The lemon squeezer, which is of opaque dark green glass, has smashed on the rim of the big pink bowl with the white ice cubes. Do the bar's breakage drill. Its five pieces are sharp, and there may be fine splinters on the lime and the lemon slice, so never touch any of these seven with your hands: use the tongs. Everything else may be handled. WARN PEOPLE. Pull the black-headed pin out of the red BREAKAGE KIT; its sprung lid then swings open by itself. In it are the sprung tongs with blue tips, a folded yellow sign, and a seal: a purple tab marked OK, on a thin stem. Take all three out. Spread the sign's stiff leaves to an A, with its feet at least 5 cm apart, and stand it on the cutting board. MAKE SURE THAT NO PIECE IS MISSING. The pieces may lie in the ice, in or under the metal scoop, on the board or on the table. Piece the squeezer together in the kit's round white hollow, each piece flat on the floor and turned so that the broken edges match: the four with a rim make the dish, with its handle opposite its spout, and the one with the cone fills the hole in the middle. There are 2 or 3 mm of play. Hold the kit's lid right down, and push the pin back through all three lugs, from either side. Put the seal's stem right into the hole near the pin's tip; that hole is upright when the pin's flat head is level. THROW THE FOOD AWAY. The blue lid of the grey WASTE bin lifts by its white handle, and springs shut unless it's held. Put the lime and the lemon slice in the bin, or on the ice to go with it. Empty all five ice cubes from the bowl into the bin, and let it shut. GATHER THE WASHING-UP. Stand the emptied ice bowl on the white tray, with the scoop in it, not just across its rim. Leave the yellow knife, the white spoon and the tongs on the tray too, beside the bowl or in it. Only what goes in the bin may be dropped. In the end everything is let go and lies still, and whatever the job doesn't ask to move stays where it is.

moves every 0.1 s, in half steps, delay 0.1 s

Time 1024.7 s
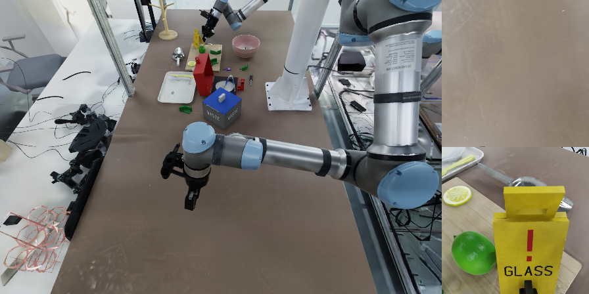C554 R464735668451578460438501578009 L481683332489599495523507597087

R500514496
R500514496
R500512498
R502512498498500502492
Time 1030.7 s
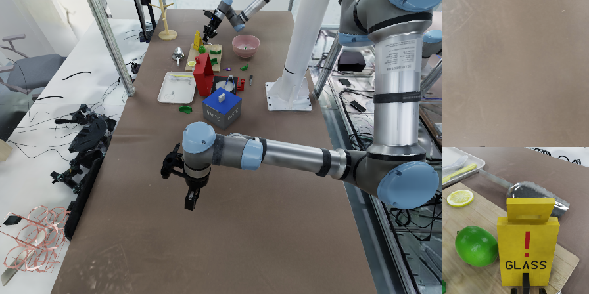C554 R467735670445572457438500579026 L481683332489599495523507597087

R490514490
R492514490498500502500
R492512490
R492512490
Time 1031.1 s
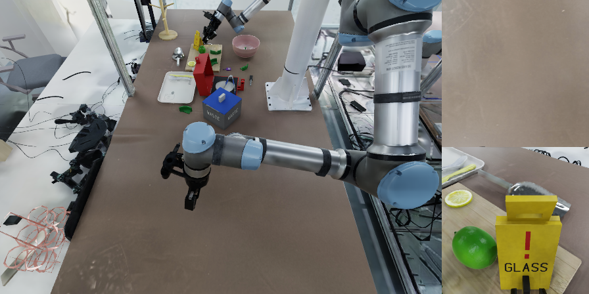C554 R466737669444571456438500579026 L481683332489599495523507597087

R494510492
R494510492498500502500
R494508492
R496506494
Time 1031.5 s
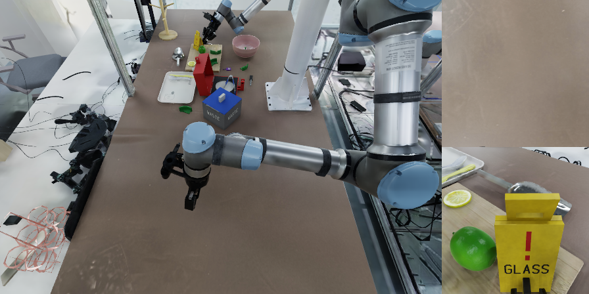C554 R465738669444570456438500579026 L481683332489599495523507597087

R496506494
R496506494
R496506494
R496508494
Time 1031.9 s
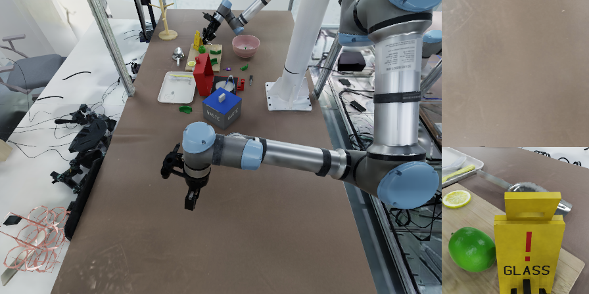C554 R465739668443570456438500579026 L481683332489599495523507597087

R496508492
R496508492
R496506492
R496506492
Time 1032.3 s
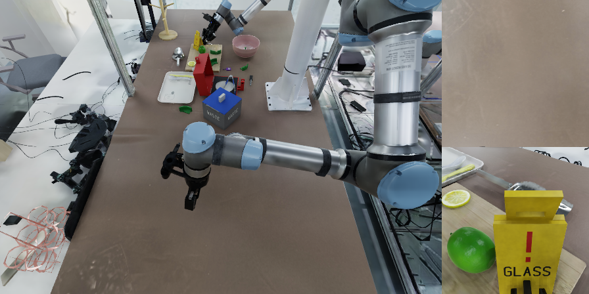C554 R464740668443570456438500579026 L481683332489599495523507597087

R496506494
R496506494
R498504496
R498502496
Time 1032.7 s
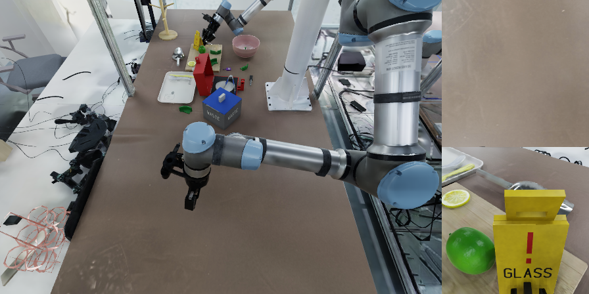C554 R464740667443570456438500579026 L481683332489599495523507597087

R500502496
hold
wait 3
R500500498500498500474
R500500498500498500474
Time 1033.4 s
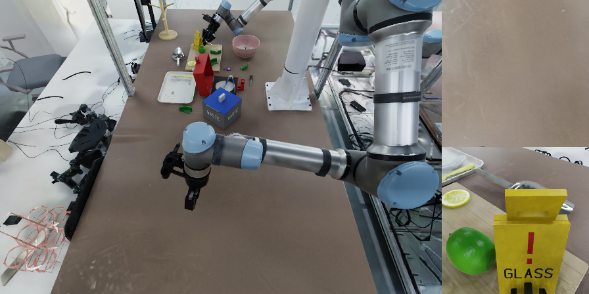C554 R464740667443570456438500579026 L481683332489599495523507597087

R500500498500498500474
hold
R498500500500500500490
R498500502500500500491
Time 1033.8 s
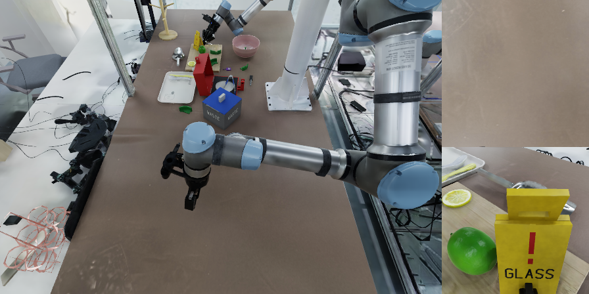C554 R464741667444570455438500578009 L481683332489599495523507597087

R498500502500500500491
R498500502500502500491
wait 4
R504488506502500496491
R506478510506498494491
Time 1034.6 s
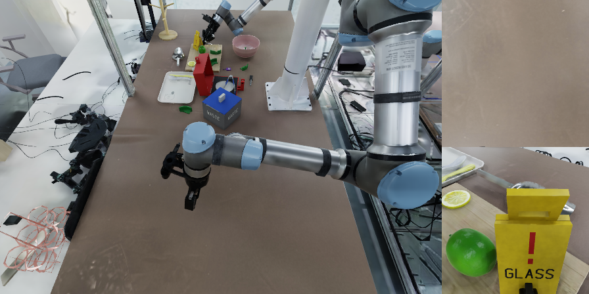C554 R463740667444570456438500579009 L481683332489599495523507597087

R510468512508498490491
R513462518516496484491
R517462522519494477491
R519464525523494473491
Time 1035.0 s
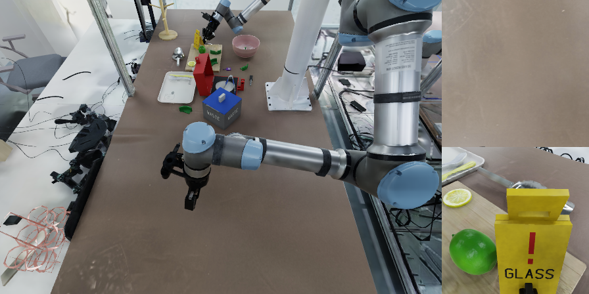C554 R465738668447573458438500578009 L481683332489599495523507597087

R521466529527492467491
R523468531531490463491
R521474527527492467491
R521472527529490465491
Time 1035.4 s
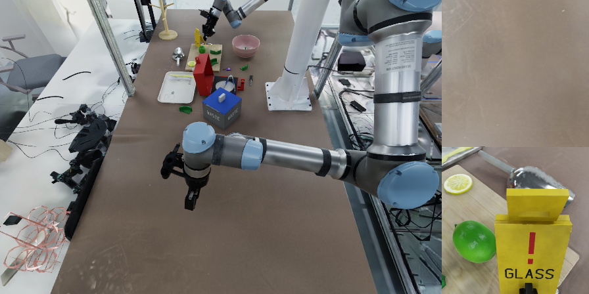C554 R467734671458584465435499576009 L481683332489599495523507597087

R521472529533490463491
R517478523525492471491
R517476525529492467491
R517476527533490465491
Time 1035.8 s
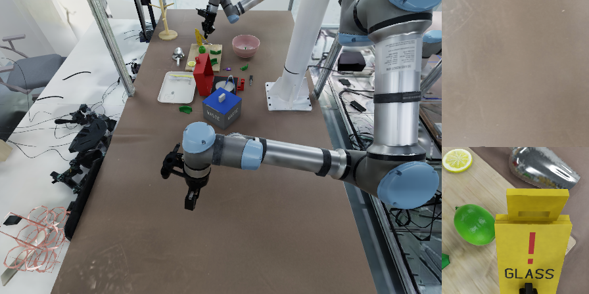C554 R469731674472593475432499574009 L481683332489599495523507597087

R515474528537490461491
R515474530541488459491
R515474528543488457491
R513474528545486457491
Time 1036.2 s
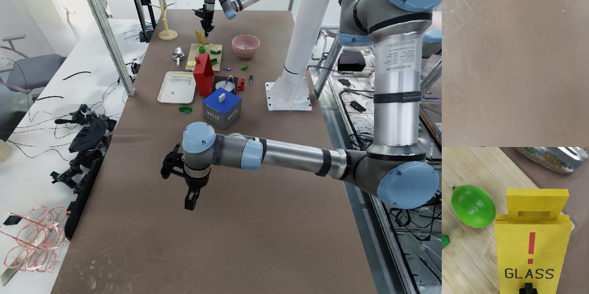C554 R471729678488599489429499571009 L481683332489599495523507597087

R511476526545486457491
R509478524547486457491
R505480522547488457491
R505484518549488456491
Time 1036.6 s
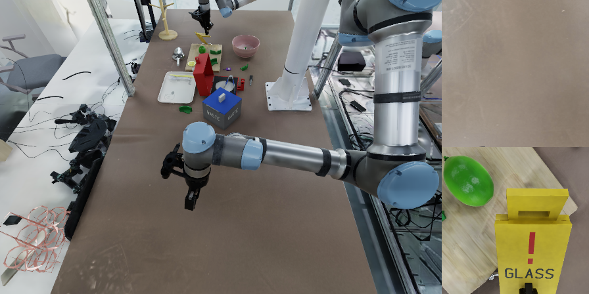C554 R472727681506600508426499567009 L481683332489599495523507597087

R502486514549488456491
R500490514551486458491
R496492510551486458491
R494496506551486460491
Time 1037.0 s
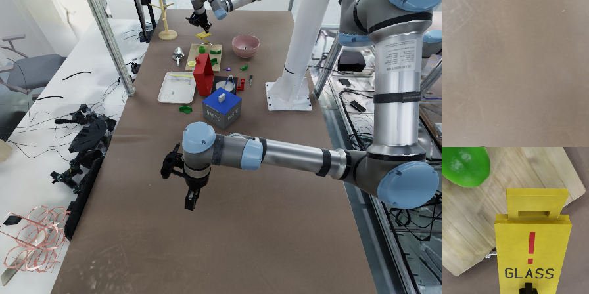C554 R473725684522593529422499563009 L481683332489599495523507597087

R492498502551486460491
R490500500551488460491
R490504496549488464491
R488506494547490467491
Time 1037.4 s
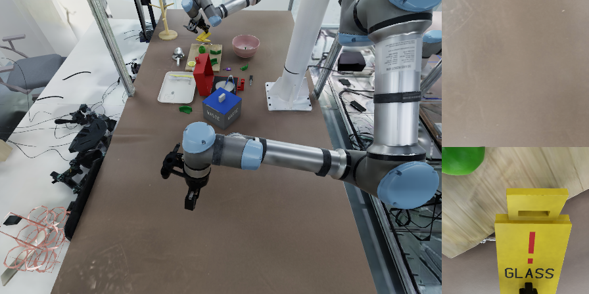C554 R472725685534580549419499558009 L481683332489599495523507597087

R488508492543492471491
R490510490537492473491
R492508492527494481491
R492510490525496483491
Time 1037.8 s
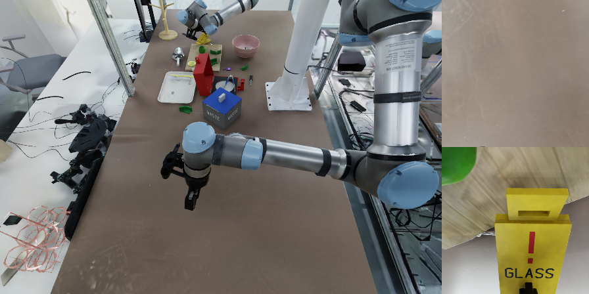C554 R471726684541565564416499555009 L481683332489599495523507597087

R492510490523496483491
R494508492520496485491
R494506490520498485491
R494502490520498487491
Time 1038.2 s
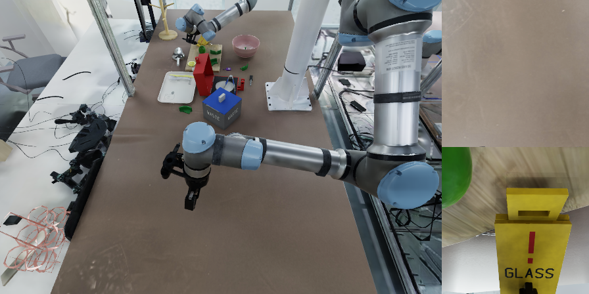C554 R470727683544555571415499553009 L481683332489599495523507597087

R492500488520498487491
R494498490516498490491
R492494488520500487491
R492490486522500485491
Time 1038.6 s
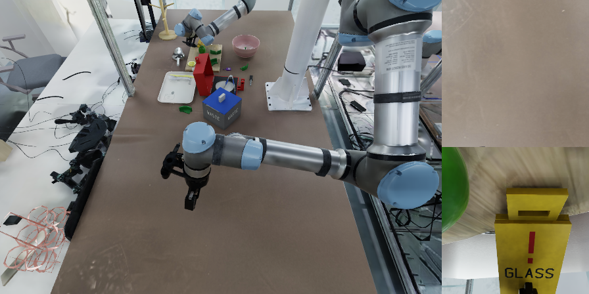C554 R469727682546547575415499553009 L481683332489599495523507597087

R490488484525500483491
R489486482527500483491
R492488484522500487491
R494492488514500492491
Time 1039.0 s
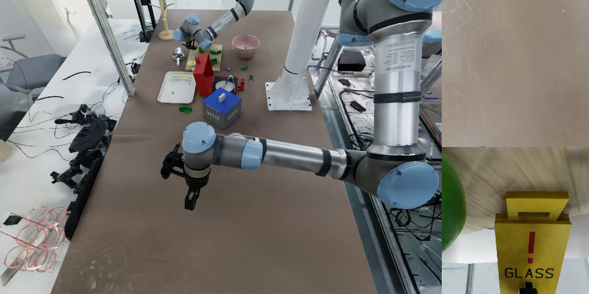C554 R468726681549536579415500553009 L481683332489599495523507597087

R498494492508500496491
R498498494
R500500496
hold
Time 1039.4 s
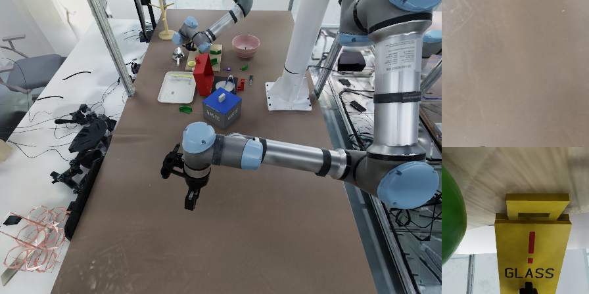C554 R468725680550531581415499552009 L481683332489599495523507597087

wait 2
R502490500490502504491
R506480504482504511491
R506476506478504513491
R508470514471508519491
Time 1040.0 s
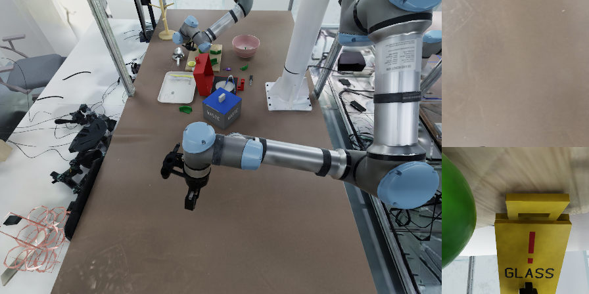C554 R468725679549534580415500553009 L481683332489599495523507597087

R512470516463508525491
R514476516455510529491
R514484516451510534491
R514488514447512536491
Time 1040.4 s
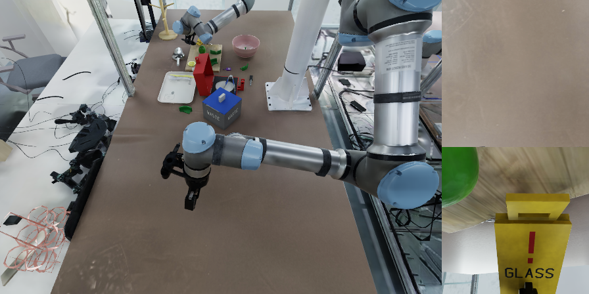C554 R469722681548549573417499556009 L481683332489599495523507597087

R514490512447512538491
R512492508447512540491
R512492506447512540491
R510494502447512542491
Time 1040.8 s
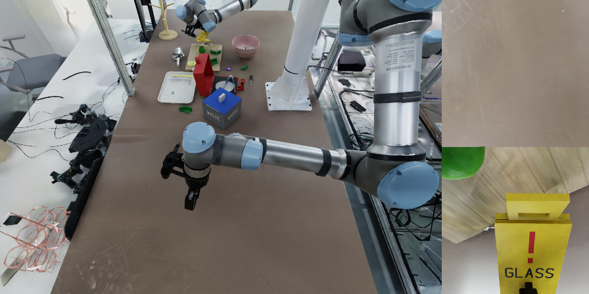C554 R471721682542570557420499560009 L481683332489599495523507597087

R510496498447512542491
R508498496449512542491
R506500492449512542491
R502504490449510542491
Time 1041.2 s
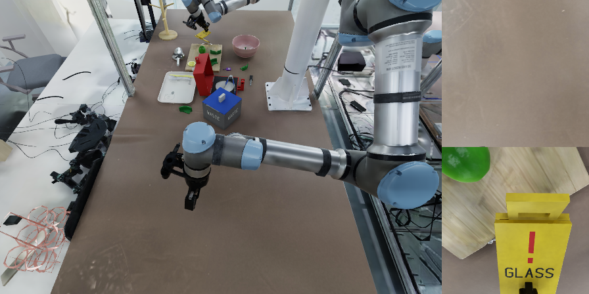C554 R472721682531587538423499564009 L481683332489599495523507597087

R500506486449510544491
R498510484451510544491
R497512482451512546491
R495514478451512546491
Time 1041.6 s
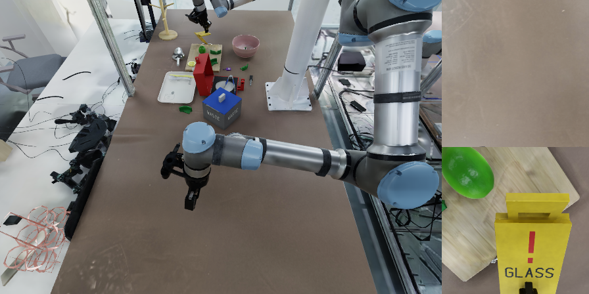C554 R472723680515597518426499567009 L481683332489599495523507597087

R493516476451512546491
R491520474451512546491
R489522474453512545491
R487526474453512545491
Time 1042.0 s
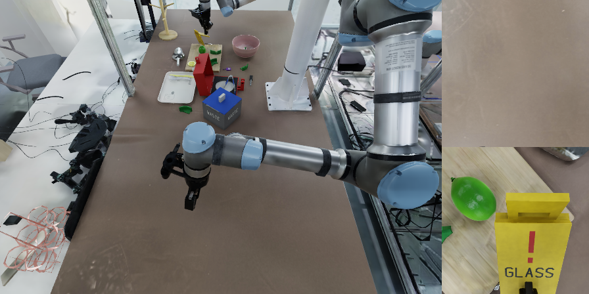C554 R471725677496600498430499571009 L481683332489599495523507597087

R487528470455510545491
R491522476465508535491
R489522478467508535491
R489522478471508533491
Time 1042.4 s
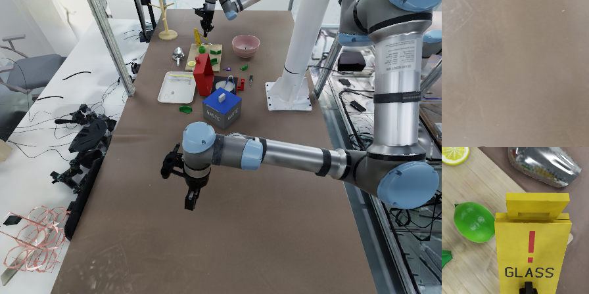C554 R469728674478596481433499574009 L481683332489599495523507597087

R487520480473506531491
R487522480475506529491
R487520482477506527491
R488520484479506523491
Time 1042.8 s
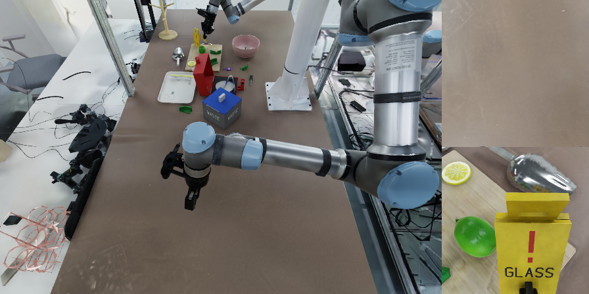C554 R467731671465589471435499576009 L481683332489599495523507597087

R488518486481504521491
R490518486483504519491
R492512488486502514491
R492512490490502512491
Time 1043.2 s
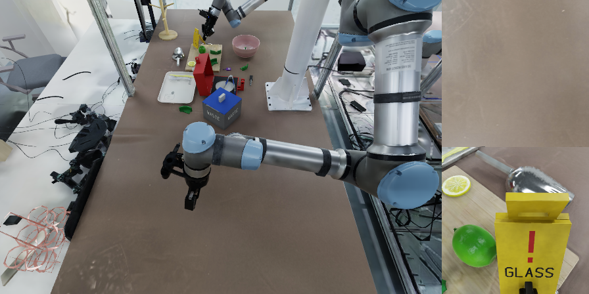C554 R466733669457583465437500578009 L481683332489599495523507597087

R494512492492502510491
R494512494492502510491
R494512494494502508491
R496512496494502508491
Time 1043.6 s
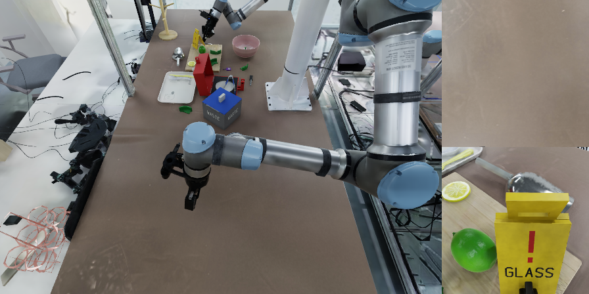C554 R465735668453580463438500578009 L481683332489599495523507597087

R496510496494502506491
R496510496496500506491
R496508496496500506491
R496508496496500504491
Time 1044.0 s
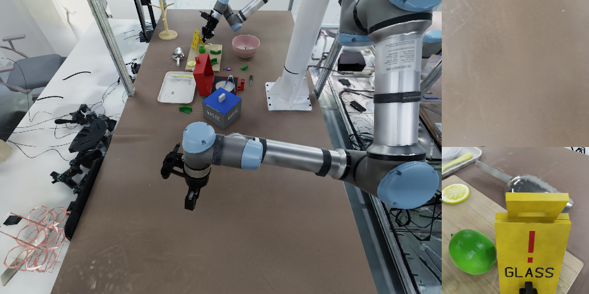C554 R464736668450578461438500579009 L481683332489599495523507597087

R498508496
R498506498496500504491
R498506498
R498506500
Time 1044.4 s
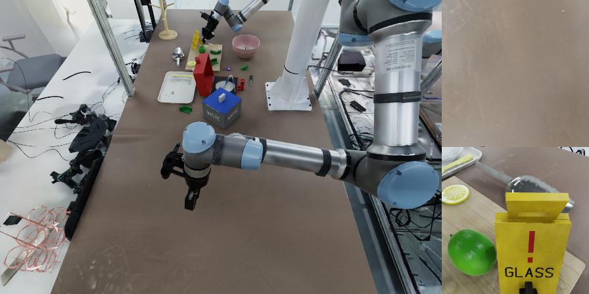C554 R464738667449576460438500579009 L481683332489599495523507597087

R500506500
R500506500
R500506500
R500506500
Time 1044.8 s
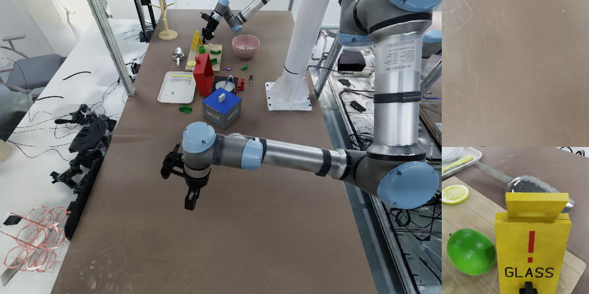C554 R464738667448576460438500579009 L481683332489599495523507597087

R500506500
R500506500
R500504500
hold
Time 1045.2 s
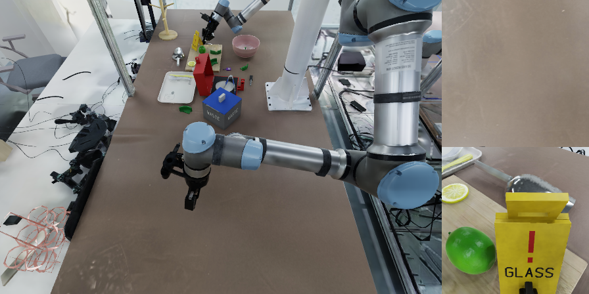C554 R464739667448576460438500579009 L481683332489599495523507597087

hold
hold
R500500500500500500518
R500500500500500500518
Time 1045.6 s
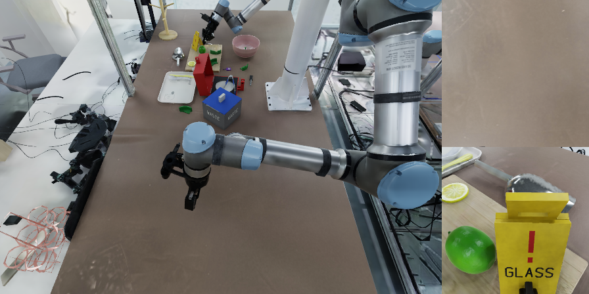C554 R464740667448575460438500579009 L481683332489599495523507597087

R500500500500500500518
R500500500500500500518
R500500500500500500506
hold
